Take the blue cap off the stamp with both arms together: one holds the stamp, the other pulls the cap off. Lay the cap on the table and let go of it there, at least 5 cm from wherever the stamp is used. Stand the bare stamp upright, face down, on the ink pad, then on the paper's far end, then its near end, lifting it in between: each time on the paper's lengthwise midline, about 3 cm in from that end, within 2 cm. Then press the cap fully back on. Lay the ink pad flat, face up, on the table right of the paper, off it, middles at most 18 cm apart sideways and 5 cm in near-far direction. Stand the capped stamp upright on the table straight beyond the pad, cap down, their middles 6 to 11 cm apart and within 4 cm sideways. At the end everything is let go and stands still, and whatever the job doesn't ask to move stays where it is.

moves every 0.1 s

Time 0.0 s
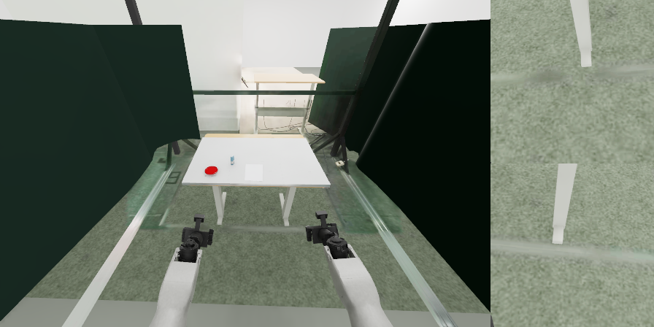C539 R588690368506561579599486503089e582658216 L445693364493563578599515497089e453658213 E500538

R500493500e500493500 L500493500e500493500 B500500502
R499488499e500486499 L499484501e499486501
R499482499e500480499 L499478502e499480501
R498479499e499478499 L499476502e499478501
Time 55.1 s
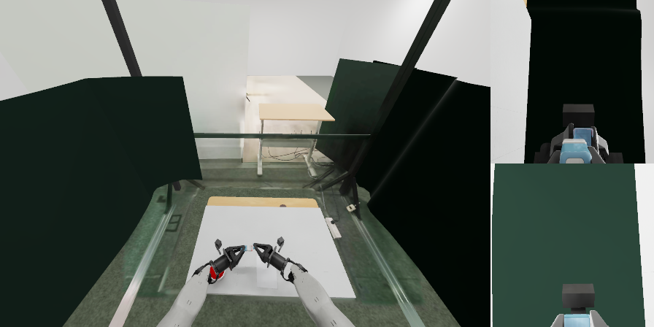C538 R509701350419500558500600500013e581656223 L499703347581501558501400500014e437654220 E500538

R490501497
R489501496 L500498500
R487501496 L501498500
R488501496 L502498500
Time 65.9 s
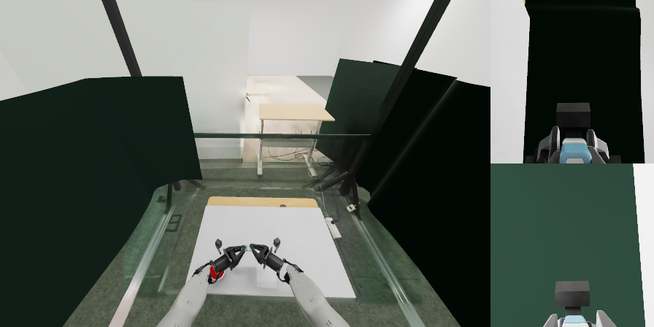C538 R505703349418501557501600499024e578656224 L499703347582501557501400500014e437654220 E500538

R501500499500500500515
R501499500500500500508
hold
hold
hold
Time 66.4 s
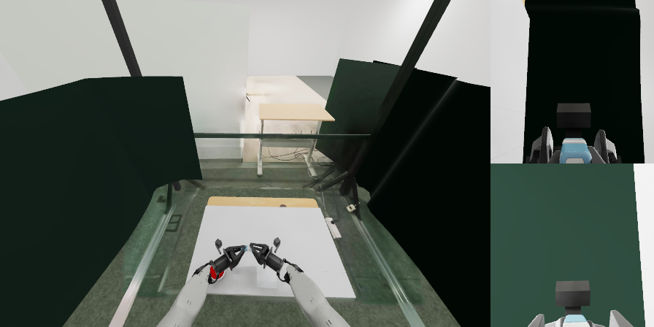C538 R505702349418501557501600499035e578656224 L499703347582500558501400500014e437653220 E500538

R502499500500500500513 L487499500
R505499500500500500513 L475499500
R504500499501499498515 L465499500500501502490
R501501498503497496510 L463501499501502505490
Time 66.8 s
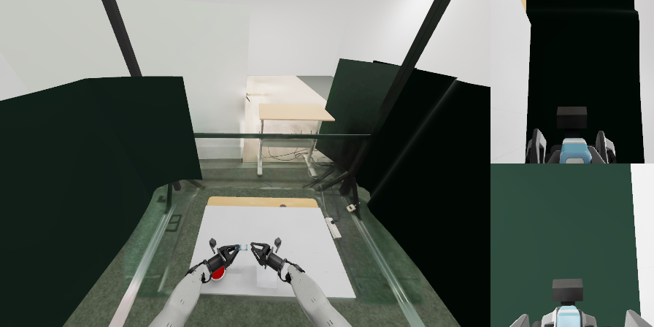C538 R506703349417502556503600500053e580656224 L490702347582501558502400499014e432652220 E500538

R494502496506494491508 L468501498505505510490
R489502495509492487500 L473502498507508515490e462484511
R489500497510491486500 L473500500508508516490e460482513
R490500498510491486500 L469496503509508516490
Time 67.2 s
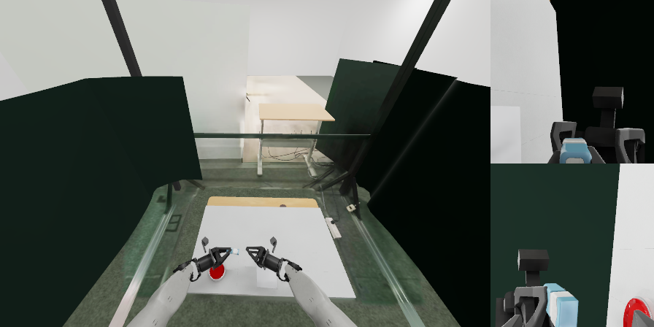C538 R501706345412511546519597513058e584655227 L480705345586512550520403490014e419647223 E500538

R490500498510492485506 L469495503509508516490
R490500497510492486506 L473496501509509516490
R489501496509491486506 L475497500509509516490
R489502496509491486500 L474497500508508516490
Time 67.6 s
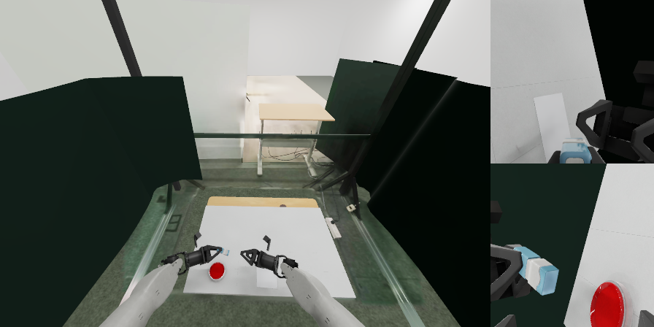C538 R496708342410525537536589529065e588654231 L469705345587527541539412475014e408641226 E500538

R489500498510491486500 L474496501508508516490
R489500498510491486500 L473497500509508516490
R489500497510491486506 L473497500509509516490
R489500497510491486506 L474497500508509515490
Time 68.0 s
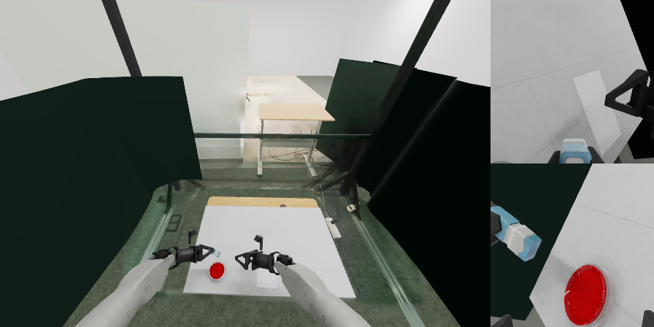C538 R491710339413539529548575546070e591652235 L459705345584542535554426460014e399634229 E500538

R489500497510491486506 L474496501508508516490
R488500498510491486500 L473495502509508516490
R488500498510491487500e499496511 L473497500509508516490
R488500497510491487500e498497511 L473498500508508516490
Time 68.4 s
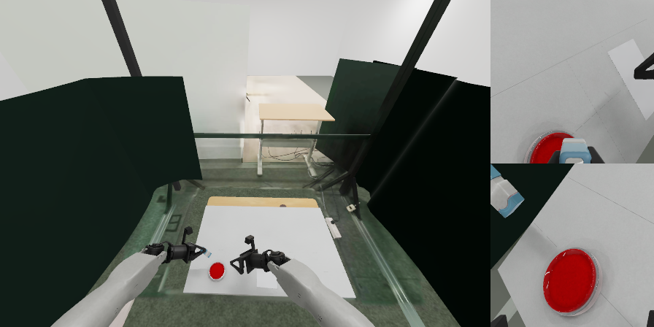C538 R487712337418552524555556562074e593651240 L449705344577556532563445445014e391628230 E500538

R486501496509491486506 L474498500508508516490
R484500494509490486506 L474497501509508516490
R486498498510491487506 L474497501509508516490
R487498499510491487500 L473498500508509516490
